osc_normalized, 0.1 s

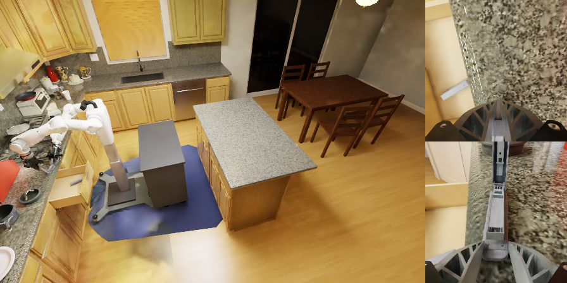R 442 259 7, 12 86 -50, 99 -14 -1, 27. L 470 415 112, 0 0 -100, 99 -16 0, 4. Camera -608 2021 1444, -22 -74 -64, -96 28 0

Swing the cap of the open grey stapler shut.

[0.000, 0.000, 0.000, 0.000, 0.000, 0.000, 1.00, -0.011, -0.098, 0.022, 0.000, 0.000, 0.000, 0.91]
